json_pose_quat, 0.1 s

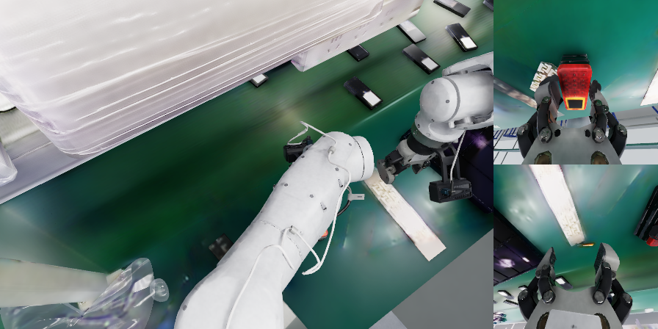R 317 -316 122, -17 7 -98, 36 93 0, 78. L 380 -110 65, 0 -1 -100, -37 -93 1, 53. Camera 294 127 753, 34 -22 -92, -53 -85 0
{"right": {"position": [0.317, -0.316, 0.122], "rotation": [0.089, -0.182, -0.979, -0.019], "gripper": 0.078}, "left": {"position": [0.380, -0.110, 0.065], "rotation": [0.005, 0.982, -0.186, 0.001], "gripper": 0.053}}

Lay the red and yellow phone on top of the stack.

{"left": {"position": [0.379, -0.110, 0.064], "rotation": [0.005, 0.982, -0.187, 0.000], "gripper": 0.019}}
